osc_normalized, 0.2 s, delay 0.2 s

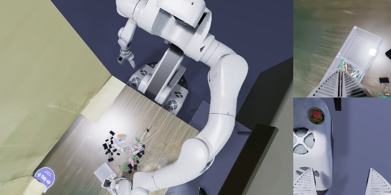R -17 -331 -233, 9 0 -100, 1 -100 0, 119. L 740 117 61, 43 -25 -86, -88 -32 -35, 5. Base. Camera 343 104 1047, -15 -10 -98, -55 83 0

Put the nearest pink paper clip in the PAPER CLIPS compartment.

[0.000, 0.000, 0.000, 0.000, 0.000, 0.000, -0.98, -0.002, -0.012, -0.004, -0.003, -0.002, -0.002, 0.67, 0.000, 0.000, 0.000]
